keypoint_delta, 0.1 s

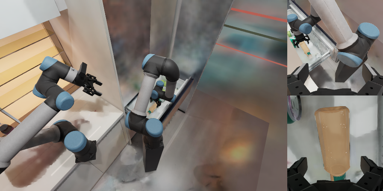R 109 1248 864, -15 98 -16, 68 -1 -73, 85. L -256 623 543, 70 71 6, 19 -11 -97, 84. Camera 1381, 0 78 62, 100 0 0

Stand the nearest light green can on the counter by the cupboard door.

R497499512516502509488499499 L500500500499501505501500496
